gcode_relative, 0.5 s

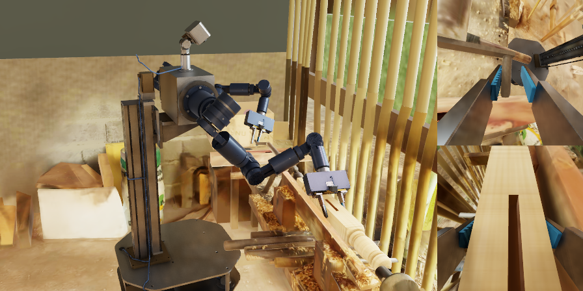R 425 -670 168, -12 -72 -68, -99 15 1, 68. L 496 148 163, -43 -47 -77, -90 16 40, 27. Base. Head -5 51. Camera -444 -1749 914, 34 88 -34, 93 -36 0

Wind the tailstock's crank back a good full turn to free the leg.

T1 G91 G1 X-1.6 Y0.5 Z21.1 A4.5 B0.4 C0.2 S26.8
T2 G91 G1 X12.3 Y14.9 Z26.0 A0.5 B-0.3 C1.7 S33.6
M100 (base) 0.1 0.0 -0.1
